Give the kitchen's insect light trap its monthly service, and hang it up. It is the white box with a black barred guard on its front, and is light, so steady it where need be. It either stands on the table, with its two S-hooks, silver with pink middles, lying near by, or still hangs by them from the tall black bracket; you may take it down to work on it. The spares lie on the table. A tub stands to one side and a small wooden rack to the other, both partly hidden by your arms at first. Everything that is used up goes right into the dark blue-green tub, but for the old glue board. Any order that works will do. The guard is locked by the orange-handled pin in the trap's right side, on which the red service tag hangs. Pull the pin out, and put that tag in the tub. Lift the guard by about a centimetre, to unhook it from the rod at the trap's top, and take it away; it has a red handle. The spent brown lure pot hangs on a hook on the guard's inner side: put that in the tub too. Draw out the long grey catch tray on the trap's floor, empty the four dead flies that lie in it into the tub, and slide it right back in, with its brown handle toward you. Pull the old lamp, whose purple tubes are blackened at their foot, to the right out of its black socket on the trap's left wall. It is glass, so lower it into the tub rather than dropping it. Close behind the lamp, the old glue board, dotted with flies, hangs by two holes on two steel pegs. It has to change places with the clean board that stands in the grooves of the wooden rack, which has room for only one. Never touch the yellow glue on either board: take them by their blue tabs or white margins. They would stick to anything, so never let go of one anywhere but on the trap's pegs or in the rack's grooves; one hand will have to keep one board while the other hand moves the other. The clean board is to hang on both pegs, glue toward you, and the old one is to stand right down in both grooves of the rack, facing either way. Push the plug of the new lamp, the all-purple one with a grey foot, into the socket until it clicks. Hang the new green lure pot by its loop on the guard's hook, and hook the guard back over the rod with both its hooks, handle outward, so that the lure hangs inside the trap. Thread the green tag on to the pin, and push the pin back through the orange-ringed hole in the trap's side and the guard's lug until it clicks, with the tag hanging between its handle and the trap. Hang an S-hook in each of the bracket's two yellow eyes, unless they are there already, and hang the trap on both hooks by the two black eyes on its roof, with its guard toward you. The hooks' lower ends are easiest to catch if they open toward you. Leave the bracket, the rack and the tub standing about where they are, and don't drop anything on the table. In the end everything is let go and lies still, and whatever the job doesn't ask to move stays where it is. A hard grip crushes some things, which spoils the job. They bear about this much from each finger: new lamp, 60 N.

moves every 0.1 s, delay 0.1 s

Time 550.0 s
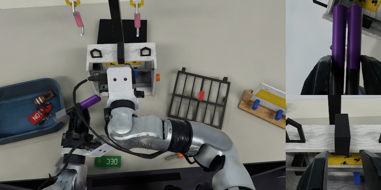C565 R490631331494525597600503505029e536628281 L461644311503492600536593506025e427632242

R533506487493493505500 L471493498498490488490
R533509490492494505500 L471495499498490488490
R536510491491495504500 L470496500498490488490
R523506494494497503500 L480497500498494492490
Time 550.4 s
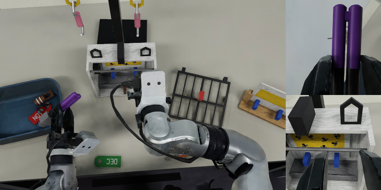C565 R503635327487534593599508511029e551629276 L451642310490494599548587510025e425629238

R524506493494499502500 L481498501498493492490
R529510493493500502500 L478500502497492491490
R540513492492501502500e532496473 L474500503497490489490
R525506494495500502500e519499481 L481500502497493493490
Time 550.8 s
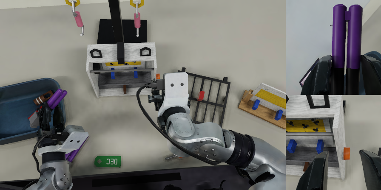C565 R514638325485541590599511512029e562628271 L444641311481497598556582513025e424628236

R525504494495503501500 L482501503497492493490
R531507493495505500500 L481503504496491491490
R541513490493506499500 L477503505496490489490
R528506494496504500500 L484502503497493493490
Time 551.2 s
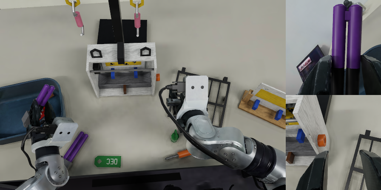C565 R524642323488548587599513507029e569627263 L437640313471501596563576518025e424628236

R526505494496505500500 L485502504497493493490
R531508492495508500500 L485504505496492491490
R542512490494510498500 L481504506495490489490
R528506494497507499500 L486504503496493493490
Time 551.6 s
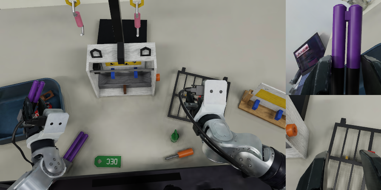C565 R535645320494553584599512499029e574624257 L432641315463507593568570522025e425629237

R528505494497507499500e507496483 L487504503496493493490
R532508492496509499500e507496481 L487505504496492491490
R541512490495511497500 L485505505496490489490
R529505495498508497500 L488504502497493493490
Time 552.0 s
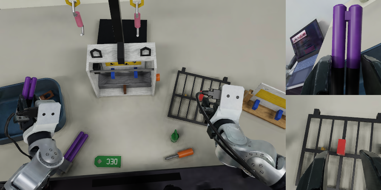C565 R545649317503558582599511489029e577622250 L429641317456514589573563526025e426631240

R530505495498508498500 L488504502497493493490
R535508493497509498500 L487504503496492491490
R543512490496512497500 L486504504496490489490
R529506495499508498500e502498487 L489505501496493493490e505506506
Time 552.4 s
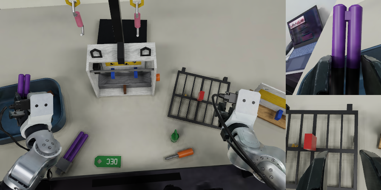C565 R556653314512561578597509478029e579619244 L425642319451521584577556531025e428633243

R530506495499507497500e501500487 L490505500496493493490
R535508494498508497500 L489505501496492491490
R542513491497510497500 L488504503496490489490
R529507495498507498500 L491505500497493493490
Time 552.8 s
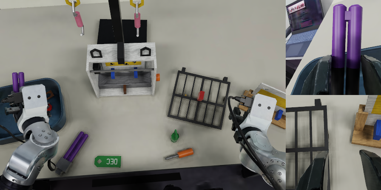C565 R566657311520563575595506469029e580619239 L422643321445529579579549537025e430635246

R531506495499507497500 L491505499496493493490
R535509493498507497500 L491505500496492491490
R544512490497509496500e499502488 L491506501496491488490
R531506494498506496500e499504492 L493506499497494492490
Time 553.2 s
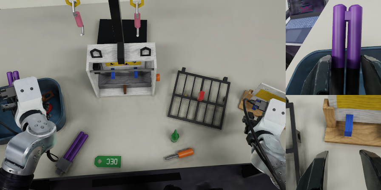C565 R576661309527565571592505461029e580618236 L419644322442537572580542543025e432636250

R531507494498506497500 L493506498496494492490
R535512491497506497500 L493505499496493491490
R542516488497508497500 L493505500496492489490
R530511491498506498500 L494505498497494492490
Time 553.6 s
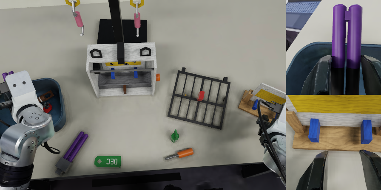C565 R587664307533566568589502454029e580619234 L417646322440546566580535549025e434636254

R517505494499503499500 L494506498496493490490
R508501496 L492507498495490486490
R506500496 L492508498494488483490
R505500497e499504497 L491510495493487482490
